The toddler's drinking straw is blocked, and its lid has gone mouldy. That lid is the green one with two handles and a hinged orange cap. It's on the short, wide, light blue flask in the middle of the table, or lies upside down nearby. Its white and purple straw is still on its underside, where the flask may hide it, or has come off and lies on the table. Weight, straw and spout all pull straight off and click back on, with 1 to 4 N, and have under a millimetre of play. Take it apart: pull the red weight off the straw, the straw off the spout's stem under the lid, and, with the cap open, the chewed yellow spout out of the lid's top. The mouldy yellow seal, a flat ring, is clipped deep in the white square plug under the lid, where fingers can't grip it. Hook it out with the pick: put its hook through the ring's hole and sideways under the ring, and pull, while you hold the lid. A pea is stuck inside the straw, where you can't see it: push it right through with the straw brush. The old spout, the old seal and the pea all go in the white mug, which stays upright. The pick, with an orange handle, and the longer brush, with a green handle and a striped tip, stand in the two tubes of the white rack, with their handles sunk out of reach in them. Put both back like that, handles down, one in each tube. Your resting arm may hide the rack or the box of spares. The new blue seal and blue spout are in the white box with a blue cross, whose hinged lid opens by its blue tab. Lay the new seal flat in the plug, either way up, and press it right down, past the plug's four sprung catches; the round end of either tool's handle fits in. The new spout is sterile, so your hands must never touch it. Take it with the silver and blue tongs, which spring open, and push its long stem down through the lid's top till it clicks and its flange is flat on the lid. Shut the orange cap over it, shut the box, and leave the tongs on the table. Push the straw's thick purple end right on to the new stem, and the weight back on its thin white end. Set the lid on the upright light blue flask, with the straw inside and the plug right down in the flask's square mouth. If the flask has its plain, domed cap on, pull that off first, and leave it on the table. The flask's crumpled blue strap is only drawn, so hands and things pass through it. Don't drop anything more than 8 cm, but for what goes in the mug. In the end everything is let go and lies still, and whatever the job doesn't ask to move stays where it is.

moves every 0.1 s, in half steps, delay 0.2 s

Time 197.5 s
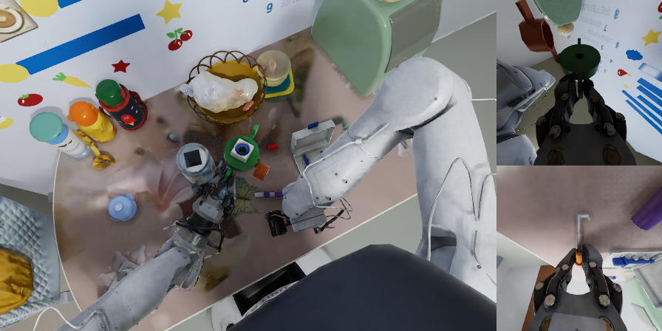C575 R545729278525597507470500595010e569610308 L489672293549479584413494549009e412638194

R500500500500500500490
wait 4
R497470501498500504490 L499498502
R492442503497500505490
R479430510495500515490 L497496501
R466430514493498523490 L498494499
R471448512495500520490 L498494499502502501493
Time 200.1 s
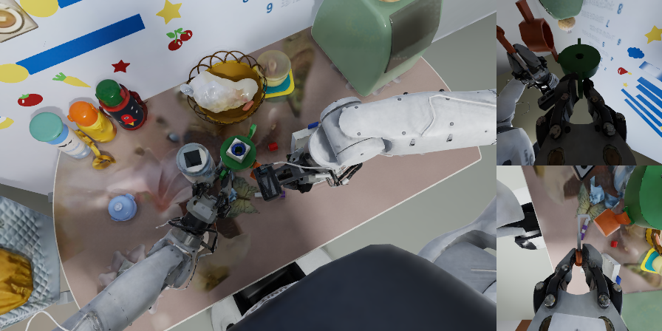C575 R518678287463591482466504594010e616597293 L486669292552476582415496553009e411636193

R460434522494502526490 L495498502502502496493
R474454516496502516490 L496500500
R472456515496500516490 L496500503
R463444515494500521490 L497496501500502496493
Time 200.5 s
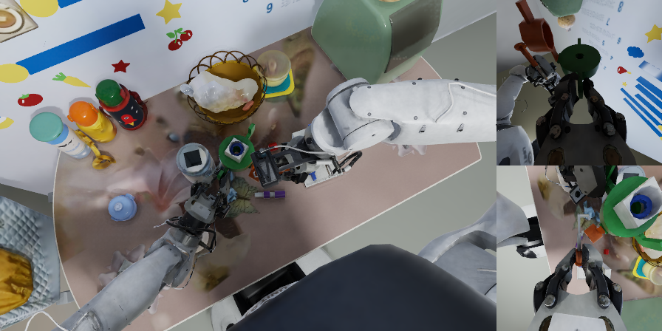C575 R512668289451584478465504594010e618598291 L485668292552474581415497553009e411636193

R458434521492502525490 L496496500
R475460514495502515490 L496498503
R475462514495502518490 L495498502502502496493
R463450515492500525490 L493494501503504495493
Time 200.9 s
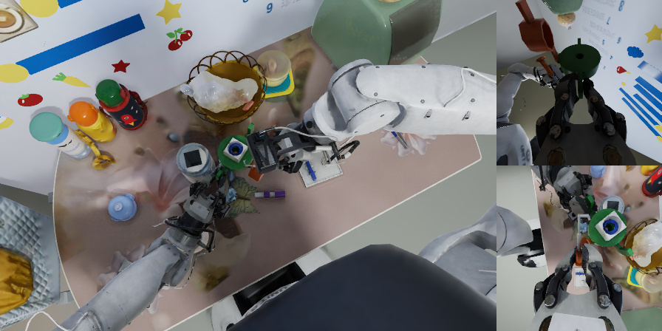C575 R505658292440576475465504594010e619597291 L485668292552473581416499554009e411636193

R463448519493502523490 L495496502
R461452520492502525490 L496492503500502496493
R453450517489502530490 L494488504502504492493
R468466515492502521490 L492488503503502495493
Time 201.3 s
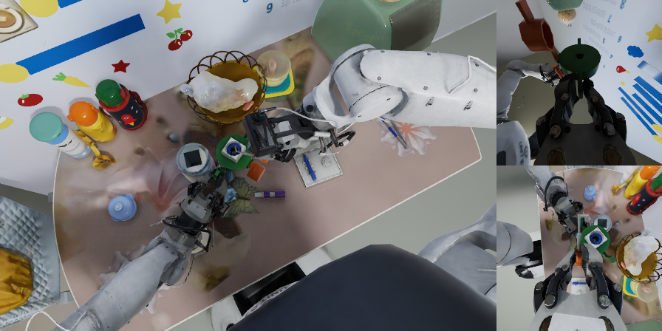C575 R499649295429564472465503594010e618598291 L484667292553471580417501556009e411637193

R471476512495502520490 L494488504502502496493
R468476511493502523490 L496486503501504494493
R472480511492502521490 L494484504501504494493
R483488507495500513490 L494490504
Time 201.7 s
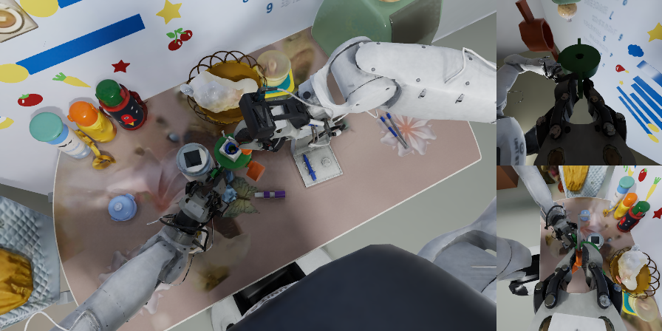C575 R491641298418549470466502594010e617598292 L483664292554468578418504558009e411636193

R484490505496500512490 L494490504502500496493
R482490504496500512490 L496490504e501508494
R484492505497500510490 L496492504501502498493
R488494505497500510490 L496494503501502498493
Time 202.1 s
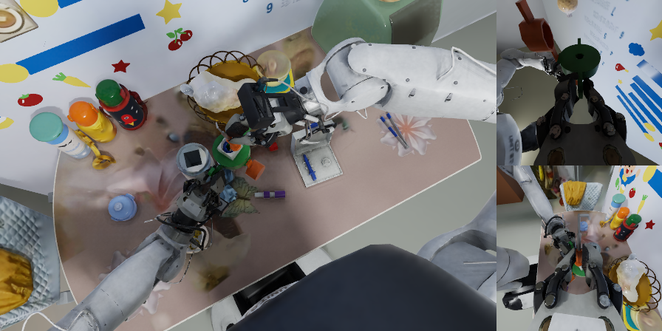C575 R487638300413538468467502594010e615599294 L482662293554466577419506559009e411636193

R488494505497500510490 L496494503501500498493
R489494504496500507490 L497494501502502496493
R487494503496500507490 L497494501
R490494502498500508490 L498496504
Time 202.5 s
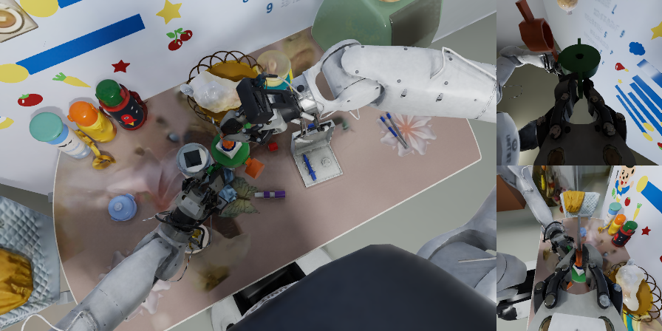C575 R484637301411532468467502594010e614599295 L481661293554464576420507559009e411637192

R496498500 L499496502
hold
hold
hold
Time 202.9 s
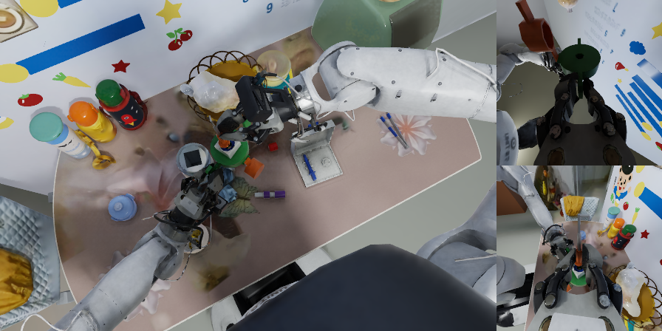C575 R483636301410528468467501594010e613600296 L481660293554464576420507560009e411637192

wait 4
R502506501
R504512502
R504510502501500498490
R503512504
R503514504
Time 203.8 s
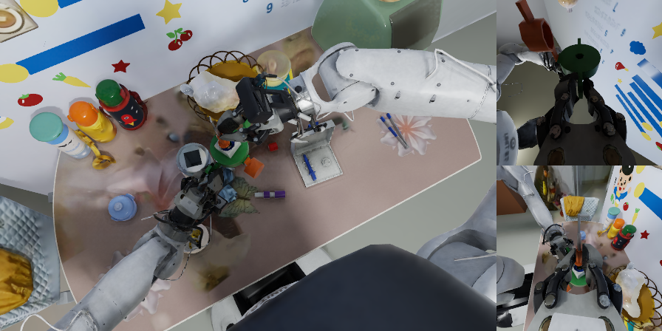C575 R483637301410528468466501594010e613600296 L481660293554464576420507560009e411636192

R504512502
R504512502502500501490
R504514502
R504512502
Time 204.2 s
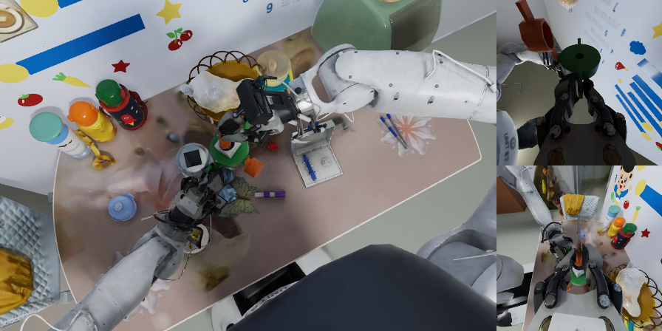C575 R483639302410528468466500594010e613601296 L481660293554464576420507560009e411636192

R502508501
hold
hold
hold
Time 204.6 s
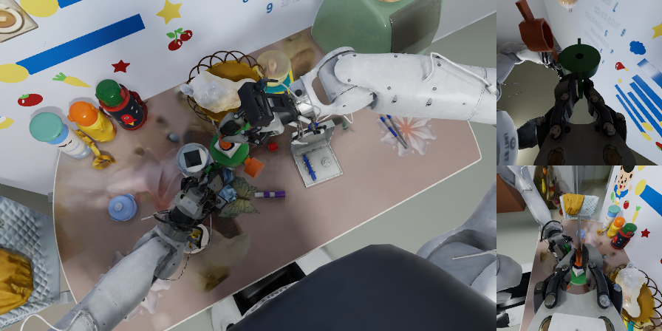C575 R484641302410528468466499594010e613601296 L481660293554464576420507560009e411636192

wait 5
R502500501501500498490
hold
hold
hold
hold
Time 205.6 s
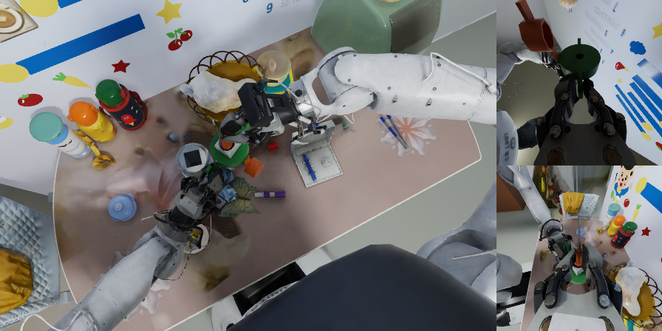C575 R484641302410529468466500594010e613601296 L481660293554464576420507560009e411636192

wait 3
R500502500
R501506498
R501508498
R500510500
R500512500
R500514500
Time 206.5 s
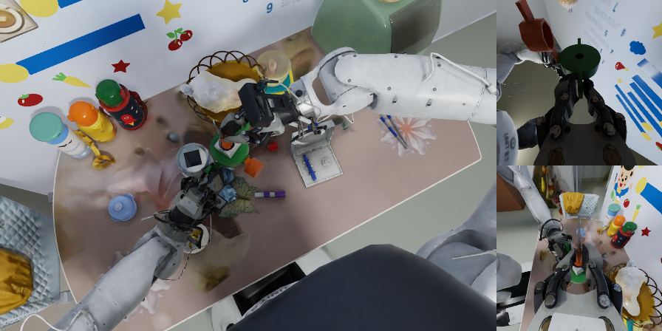C575 R484641302410529468466499594010e613601296 L481660293554464576420507560009e411636192

R500512500
R502514501
R502516501
R502518501
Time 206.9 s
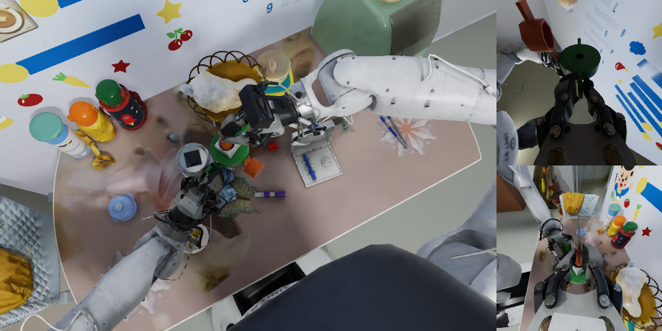C575 R484642302410528468466499594010e613602296 L481660293554464576420507560009e411636192

R503516504
R503512504
R503512504
R503512504
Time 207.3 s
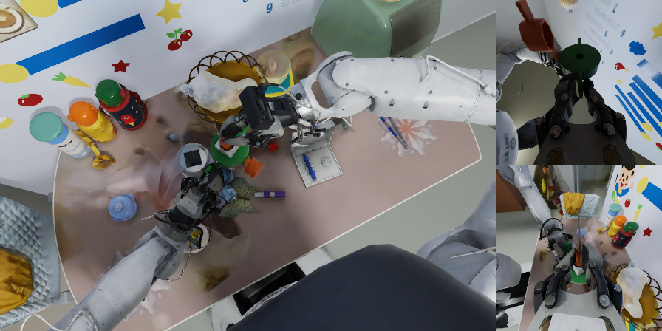C575 R484643301410528467466499594010e613602296 L481660293554464576420507560009e411636192

R500500500500500500490
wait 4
R501498503
R501492503
R500488504501502498490
R499486506
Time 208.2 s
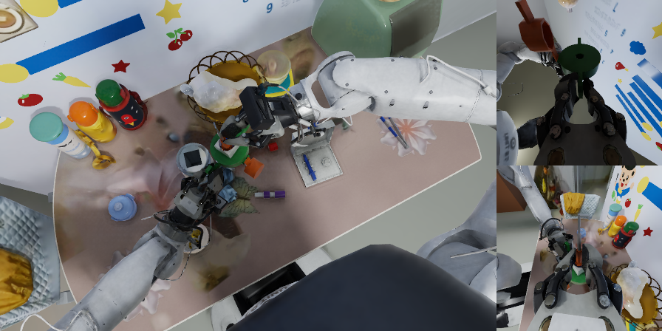C575 R484643301410528467466500594010e613602296 L481660293554464576420507560009e411636192

R499488506
R500492504
R499496502
hold
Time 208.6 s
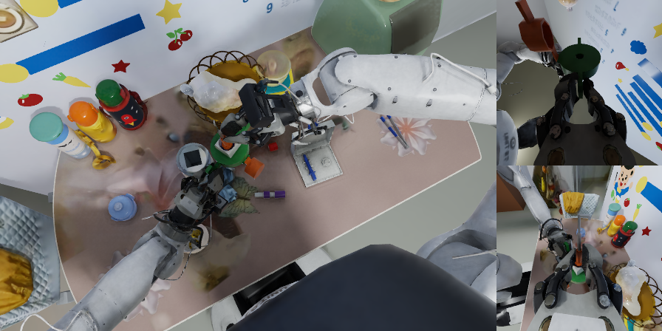C575 R484642302410529468467500594010e613601296 L481659293554463576420507560009e411636192

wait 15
R501502503
R501504503
R501508503
R502512501
R502512501
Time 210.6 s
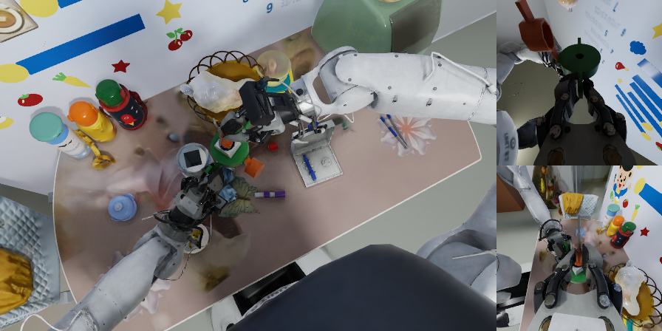C575 R484641303409528468467499594010e613601296 L481660293554464576420507560009e411636192

R502512501
R504514500
R504516500
R504518500
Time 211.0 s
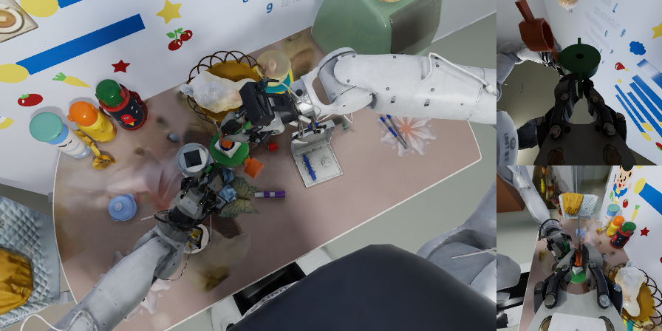C575 R484642303409528468467499594010e613602296 L481660293554464576420507560009e411636192

R504518502
R504518502
R500500500500500500490 L502496501
L502496501
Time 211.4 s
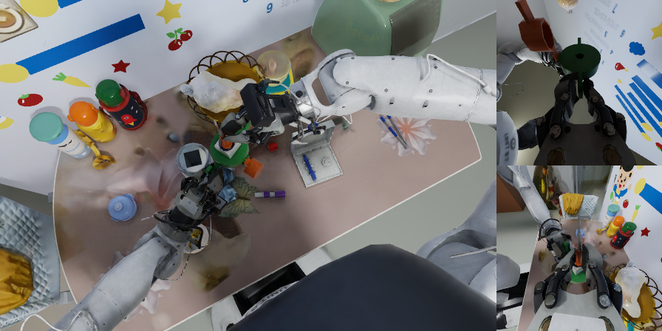C575 R484643303409527468466499594010e612602296 L481661293554464576420507560009e411636192

hold
R500504500
R500504500
R503496499499500497490
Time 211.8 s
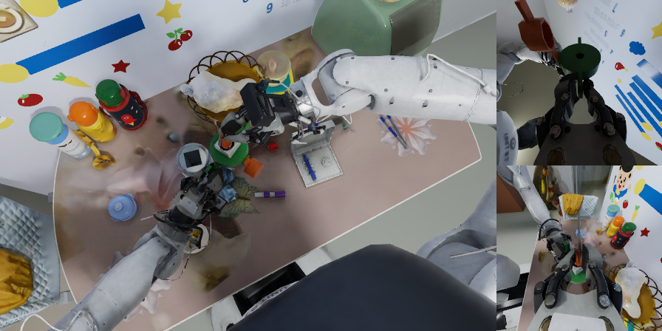C575 R484643303409527468466499594010e612602296 L481660293554464576420507560009e411636192

R503486499498502495490
R503488499
R500494500
hold
hold
